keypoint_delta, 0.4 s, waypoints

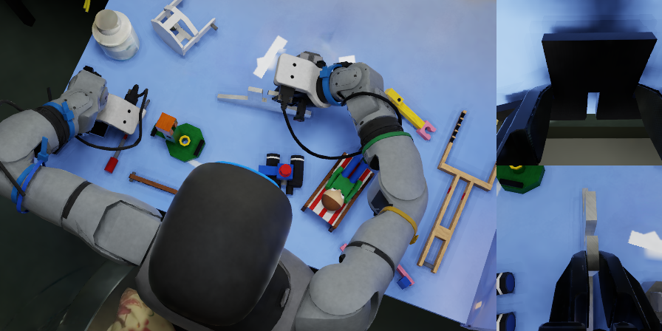R 52 927 332, -69 71 14, 19 0 98, 8. L -289 980 314, -25 96 8, -33 -1 -94, 60. Camera 1008, 0 98 22, 100 0 0

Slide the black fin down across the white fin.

R500500500501500508498500492 L511468481511500556500499471
